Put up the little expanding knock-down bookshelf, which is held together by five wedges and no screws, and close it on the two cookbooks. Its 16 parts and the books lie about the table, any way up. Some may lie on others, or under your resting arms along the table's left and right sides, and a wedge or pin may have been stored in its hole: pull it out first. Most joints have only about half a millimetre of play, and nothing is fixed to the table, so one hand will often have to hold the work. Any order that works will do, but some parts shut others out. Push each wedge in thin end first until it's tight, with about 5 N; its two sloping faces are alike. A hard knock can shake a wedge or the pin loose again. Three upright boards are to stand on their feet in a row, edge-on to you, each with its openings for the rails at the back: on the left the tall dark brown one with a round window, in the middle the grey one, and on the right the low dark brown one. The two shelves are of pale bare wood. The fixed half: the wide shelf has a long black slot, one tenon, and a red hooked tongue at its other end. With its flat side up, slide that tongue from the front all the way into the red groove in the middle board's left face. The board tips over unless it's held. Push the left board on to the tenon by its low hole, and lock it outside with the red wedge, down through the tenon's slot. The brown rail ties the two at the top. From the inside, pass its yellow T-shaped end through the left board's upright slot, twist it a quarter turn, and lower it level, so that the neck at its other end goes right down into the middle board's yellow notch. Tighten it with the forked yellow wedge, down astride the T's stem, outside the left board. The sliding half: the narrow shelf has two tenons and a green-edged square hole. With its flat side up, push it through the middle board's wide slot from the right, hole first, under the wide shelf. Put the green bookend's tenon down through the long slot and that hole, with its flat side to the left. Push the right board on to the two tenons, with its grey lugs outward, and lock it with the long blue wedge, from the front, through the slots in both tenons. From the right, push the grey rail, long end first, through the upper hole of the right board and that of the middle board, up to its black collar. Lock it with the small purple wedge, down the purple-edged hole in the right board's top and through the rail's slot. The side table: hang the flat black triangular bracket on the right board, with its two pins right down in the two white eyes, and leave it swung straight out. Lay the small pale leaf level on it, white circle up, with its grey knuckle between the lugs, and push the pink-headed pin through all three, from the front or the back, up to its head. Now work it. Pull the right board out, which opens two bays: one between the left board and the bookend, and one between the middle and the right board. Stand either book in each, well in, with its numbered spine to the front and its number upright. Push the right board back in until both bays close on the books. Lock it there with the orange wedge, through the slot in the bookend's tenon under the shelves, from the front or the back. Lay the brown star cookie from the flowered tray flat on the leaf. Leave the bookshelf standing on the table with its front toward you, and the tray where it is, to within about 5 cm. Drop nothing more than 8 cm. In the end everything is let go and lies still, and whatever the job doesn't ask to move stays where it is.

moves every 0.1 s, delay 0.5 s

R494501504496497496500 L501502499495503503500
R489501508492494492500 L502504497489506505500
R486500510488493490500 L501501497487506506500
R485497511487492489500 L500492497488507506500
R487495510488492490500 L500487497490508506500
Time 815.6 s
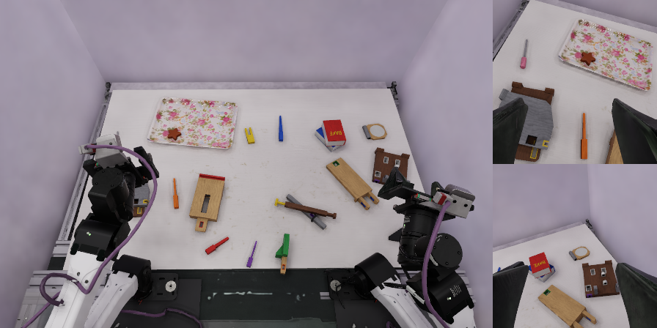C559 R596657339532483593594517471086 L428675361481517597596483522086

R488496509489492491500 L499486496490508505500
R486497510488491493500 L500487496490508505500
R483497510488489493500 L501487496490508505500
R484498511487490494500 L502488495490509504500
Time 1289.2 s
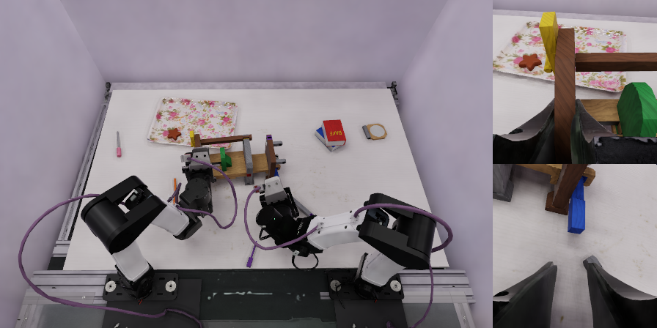C559 R527728360494537593594471517030 L466707385487498599599499513014

R518484509509506515500
R517485510508507511500
R517485510508508508500
R514483509508509505500
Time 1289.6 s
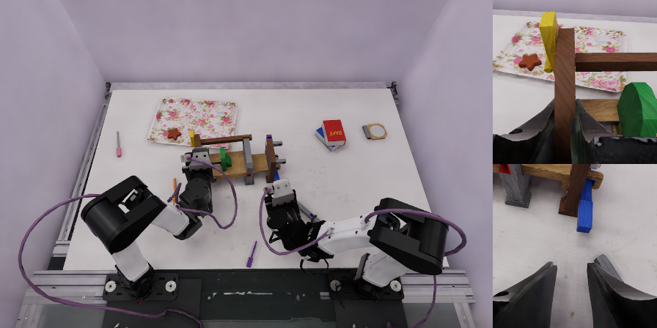C559 R526727358484534592597486522030 L466707385487498599599499513014

R516485508507510503500
R519488508506510501500
R519489507506510501500
R519489507506510501500
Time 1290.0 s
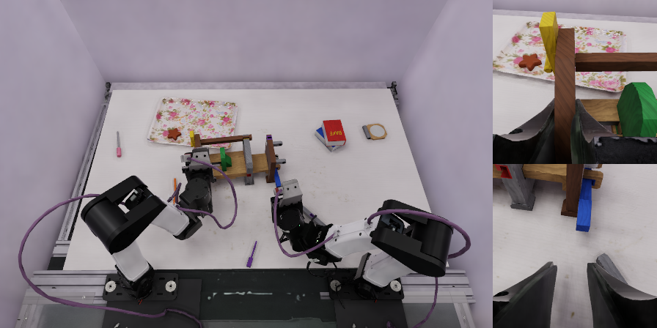C559 R527727358477532592597497525030 L466707385487498599599499513014

R518491507505510500500
R515493506504509499500
R512496505503507498500
R508498502502505498500
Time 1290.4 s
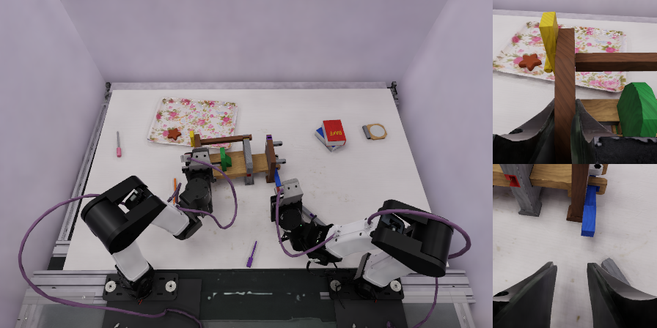C559 R526725358476529593597500525030 L466707385487498599599499513014

R505500501501503498500
R503501500
R500502499
R499502499
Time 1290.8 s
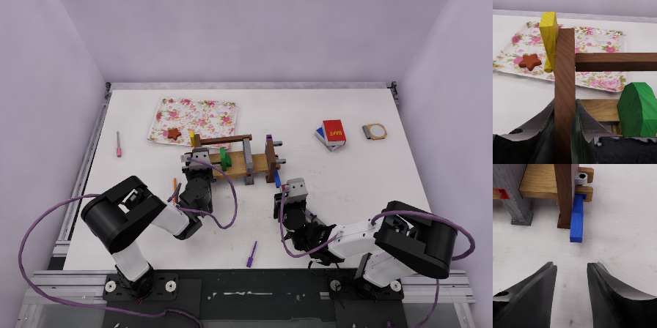C559 R529723360481525595598501519030 L466707385487498599599499513014

R499503499
R499502499
R498502499
R498502499
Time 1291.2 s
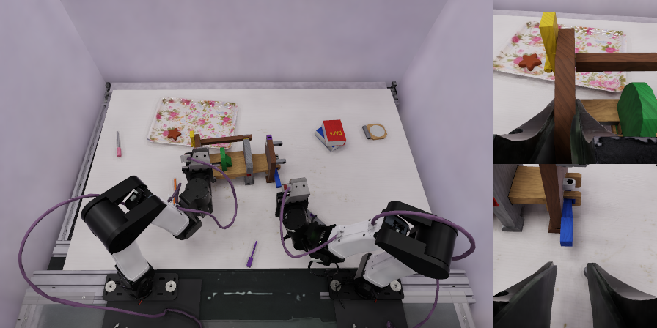C559 R530722360485524596599501516030 L466707385487498599599499513014

R498502499
R498502499
R498502499
R493504508500498501500
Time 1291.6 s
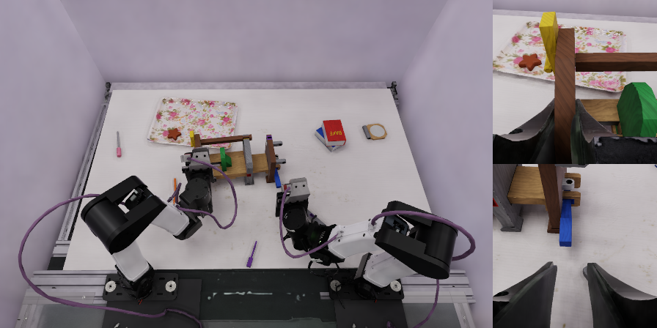C559 R531722360485524596599500516030 L466707385487498599599499513014

R487505517500497503500
R485509525500498503500
R484503528501499505500
R481495525503499508500
R483492521504499508500
R487493519503499507500
R489494517503499505500
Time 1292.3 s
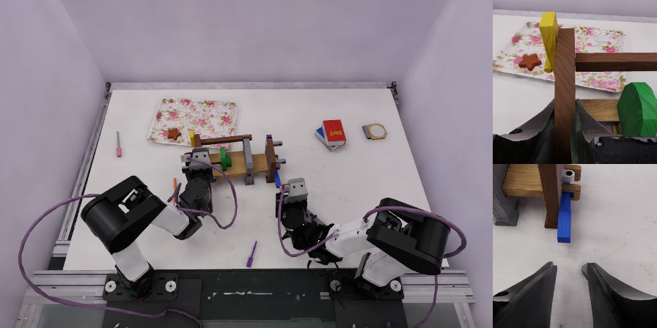C559 R531726362485527595599497516030 L466707385487498599599499513014

R490493515503500505500
R490493514503499505500
R491493514503500505500
R492494515503500505500
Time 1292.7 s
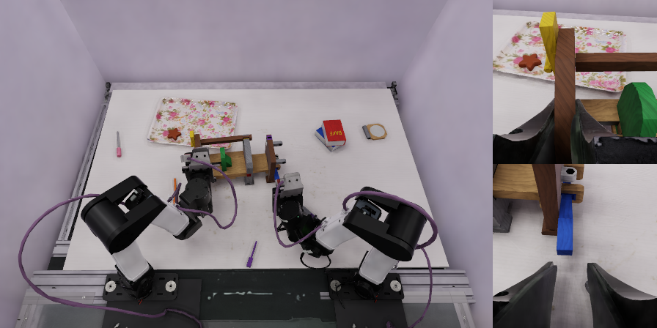C559 R529730367486529595599497516030 L466707385487498599599499513014

R491493515503500505500
R491492512503499505500
R491490510503499505500
R491489509504499505500
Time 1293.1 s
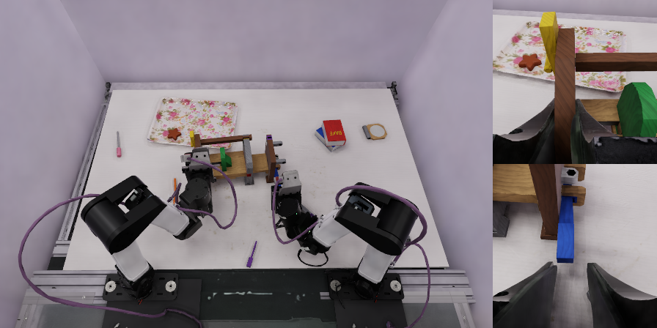C559 R529732370486529595599497515030 L466707385487498599599499513014

R492489508503500505500
R492490508503500505500
R492490508503500505500
R493491507503500505500
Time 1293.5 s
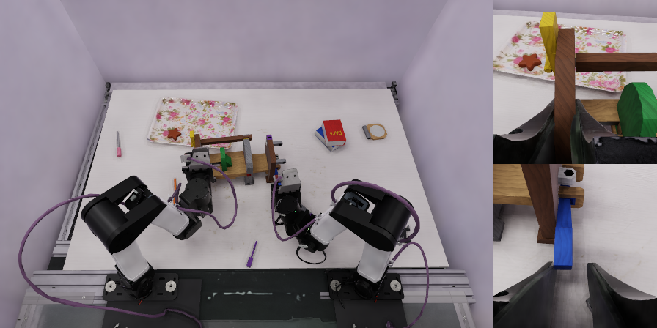C559 R529733371487529595599496515030 L466707385487498599599499513014

R496494504502500503500
R498498502
hold
hold
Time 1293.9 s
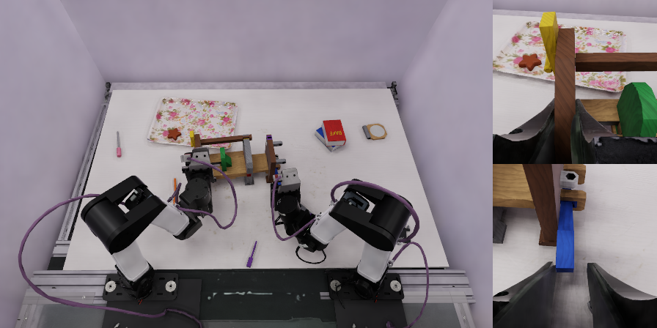C559 R528732372486528595599497515030 L466707385487498599599499513014

hold
hold
hold
R501500500500500500470
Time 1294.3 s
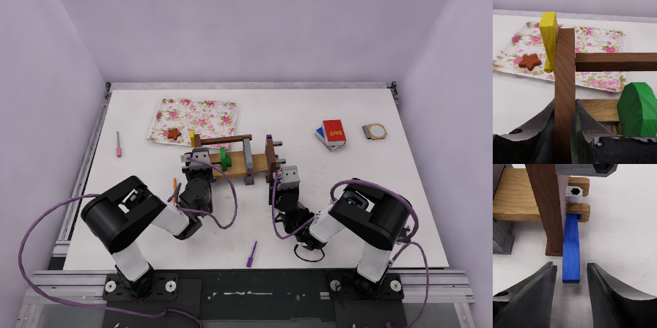C559 R526730373485526595599500515030 L466707385487498599599499513014

R501500500500500500470
R501500499500500500481
R500500499500500500487
R501500499500500500487
R501500499500500500487
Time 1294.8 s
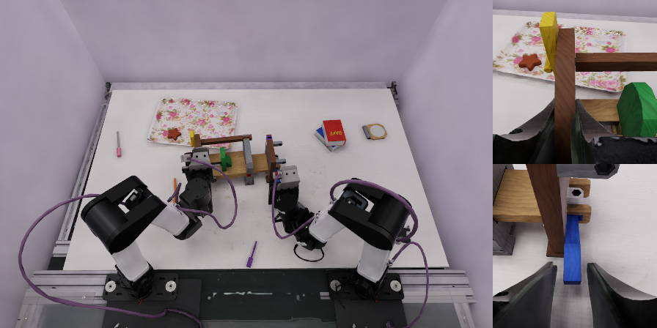C559 R526730374485526595599500515019 L466707385487498599599499513014

R501500499
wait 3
R500499503
R500498506501501501490
R499497508
R499497510
R498496512 L501500499
R498496514 L502501499499501501490
R498494515502502502490 L507502498499504501490
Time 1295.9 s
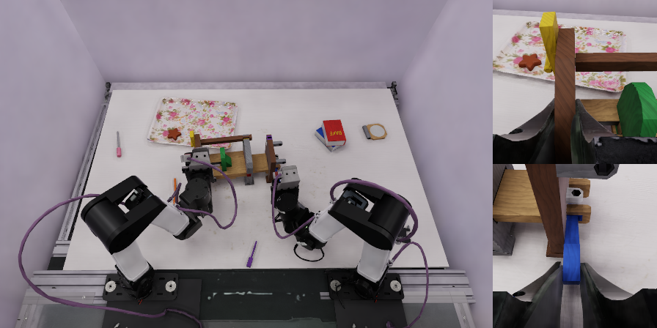C559 R526730374485526595599501516014 L466707385487498599599499513014

R498491515503503503490 L511504498498506502490
R498489514503503504490 L515506497498509502490
R498488514504504504490 L519507496497511503490
R498488514504504504490 L519507496497511503490
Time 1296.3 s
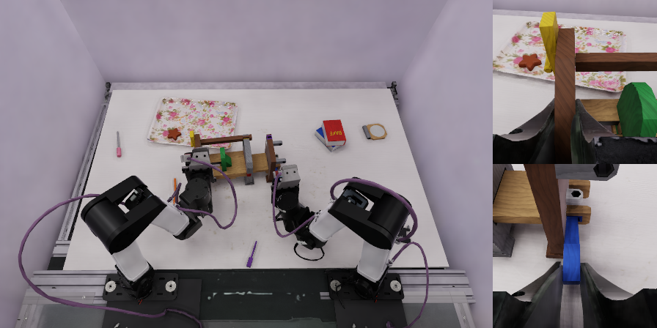C559 R526730375484526595599500516014 L466707385486498599599499514014

R498488514504504504490 L519507496497511503490
R498490512503504504490 L515506497498509502490
R498491511503503504490 L511504498498507502490
R498492510502503503490 L508503498499505501490
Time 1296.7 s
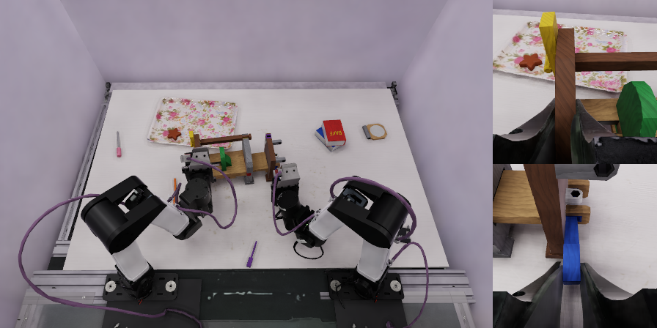C559 R526730376484526595599500517014 L466707385486498599599499514014

R498494509502503502490 L506502499499503501490
R498494509502503502490 L505502499499503501490
R498496507501502501490 L503501500500502501490
R498499506 L501500500500501500490
R498500505500502500490 L500500500500500500490
R498500505
R499500505
R499500505
R499500505
R498500505
R499500505
R499500505
R499500505
R499500505
R499500505
R499500505
R499500505
R499500505
R500501502500499500490
R501501499501496500490
R502501499501495500490
R503502499501495500490
R502500501501496501490 L502500500
R502497503502497502490 L503501500500502501490
R501497504502498501490 L504501499
R500496505502500500490 L506502499499503501490
R500495505502499501490 L507502499499504501490
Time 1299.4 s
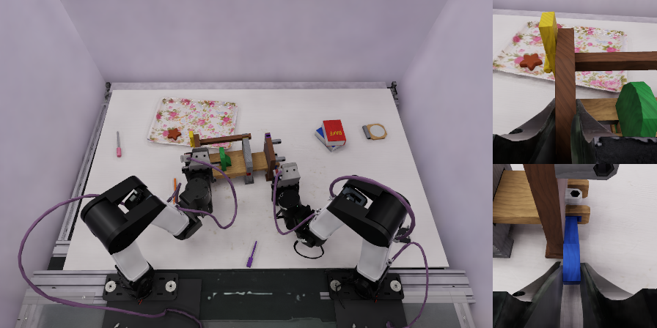C559 R526730376482525595598500518014 L466707385486498599599499514014

R501495506502498502490 L508503499499505501490
R500494508502499502490 L510503498499506501490
R499494508503501501490 L511504498499507502490
R499493508503501501490 L511504498499507501490
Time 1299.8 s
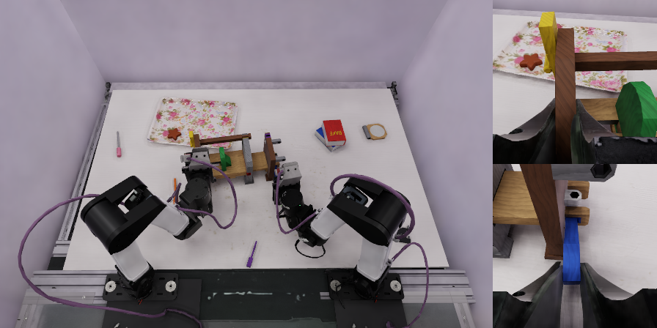C559 R527730377480525595598501520014 L466707385486498599599499514014

R500493508503500502490 L511504498499507502490
R499493510503501502490 L512504498498507502490
R499492511503502501490 L514505498498508502490
R499490511503502502490 L517506497498510502490
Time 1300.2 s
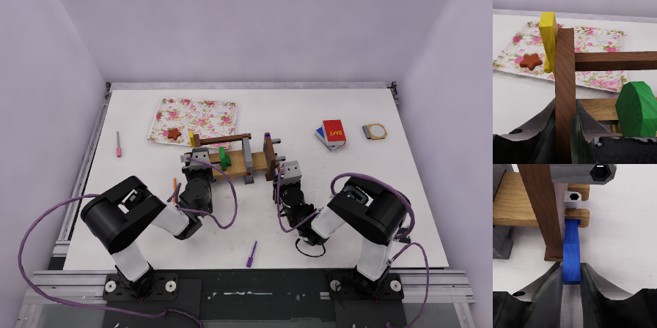C559 R527730377479525594598501522014 L466707385486498599599499514014

R499489512504502503490 L519507496498511502490
R499488512504502503490 L521508496497512503490
R500488511504502503490 L522508496497513503490
R500488511504502503490 L522508496497513503490
